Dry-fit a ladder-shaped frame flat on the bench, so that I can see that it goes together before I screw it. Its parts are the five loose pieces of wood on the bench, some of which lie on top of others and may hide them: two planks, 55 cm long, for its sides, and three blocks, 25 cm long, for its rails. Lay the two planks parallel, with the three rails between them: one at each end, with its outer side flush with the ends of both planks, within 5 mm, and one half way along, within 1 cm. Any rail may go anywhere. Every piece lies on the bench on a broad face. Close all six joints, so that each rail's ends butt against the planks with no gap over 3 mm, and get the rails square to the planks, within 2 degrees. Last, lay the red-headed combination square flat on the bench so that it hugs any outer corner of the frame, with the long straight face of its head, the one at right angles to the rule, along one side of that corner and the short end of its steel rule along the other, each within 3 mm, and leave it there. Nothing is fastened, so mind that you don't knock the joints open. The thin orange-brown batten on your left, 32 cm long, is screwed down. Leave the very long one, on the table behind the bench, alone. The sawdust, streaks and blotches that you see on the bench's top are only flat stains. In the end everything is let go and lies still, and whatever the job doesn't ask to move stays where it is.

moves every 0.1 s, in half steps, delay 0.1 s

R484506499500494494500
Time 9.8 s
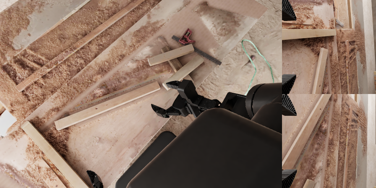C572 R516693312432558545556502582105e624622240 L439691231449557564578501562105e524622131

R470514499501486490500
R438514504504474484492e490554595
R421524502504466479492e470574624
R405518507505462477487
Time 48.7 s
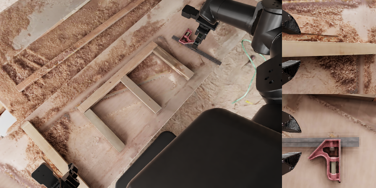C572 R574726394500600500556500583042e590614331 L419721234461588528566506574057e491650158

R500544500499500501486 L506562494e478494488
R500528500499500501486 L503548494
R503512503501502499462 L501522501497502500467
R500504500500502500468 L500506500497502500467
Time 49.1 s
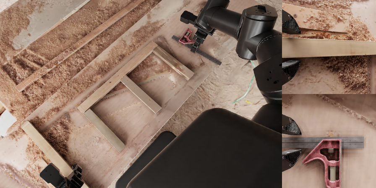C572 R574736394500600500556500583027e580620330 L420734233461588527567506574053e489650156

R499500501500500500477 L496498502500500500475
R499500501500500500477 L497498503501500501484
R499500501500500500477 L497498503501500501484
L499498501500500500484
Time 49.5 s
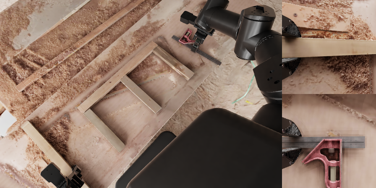C572 R574736394500600499556500583023e579620330 L420735233462588527567507574041e488650156

hold
hold
hold
hold
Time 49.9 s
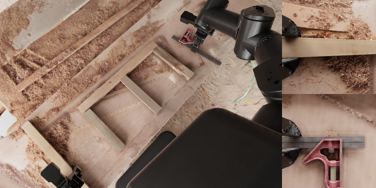C572 R574736394500600499556500583023e581619330 L420735233462588527567507574041e488650156

R504478498500494500490 L499474501
R510458496500488500490 L499448501
R531458491503470500490 L517416517503508503490
R542472479500456500490 L537400527503518503490
R553490470499450499490 L578436552503534500490e480486472
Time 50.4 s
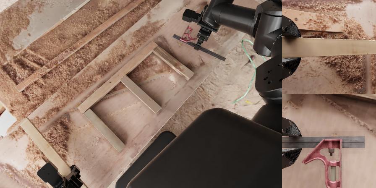C572 R578729393499600500544500590023e592614329 L423723235463589528570507571041e488649155

R553500470499450499490 L601478565501546501490
R554502469499450499490 L626502571500554500490
R553502470500448497490 L623500573503556500490
R553500470500448497490 L615498574503556500490
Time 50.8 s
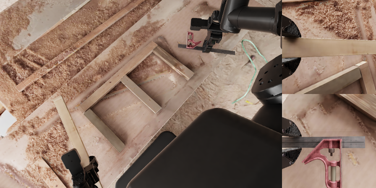C572 R587729388499600501508499600023e604606327 L444718247474589539589506544041e482647151

R550502471499450499490 L612498571501554501490
R552500475499452499490 L612498571501554501490
R556500476500452497490 L612500568501554501490
R563498480500452497490 L611500567501554501490
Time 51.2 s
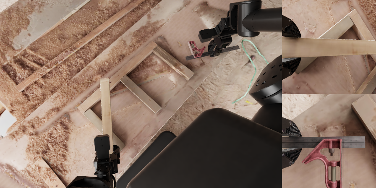C572 R595729383499600500470500595023e609602326 L468718261492588546600506507041e470647157

R560500480500452497490 L611500567501554501490
R559498482500454497490 L611500569501554501490
R558498480500456497490 L612498571501556501490
R546498489501468499490 L615498571501556501490
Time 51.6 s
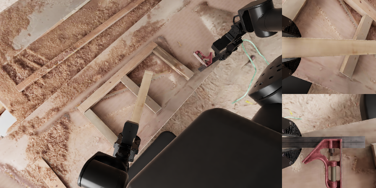C572 R606729378499600500437500578023e611600325 L491719274510588546595505469041e461648174

R535496492501478499490 L615498574503554503490
R518498498501490499490 L606510568503548503490
R510498498 L596522561503544503490
R506498503 L550544534500524503490
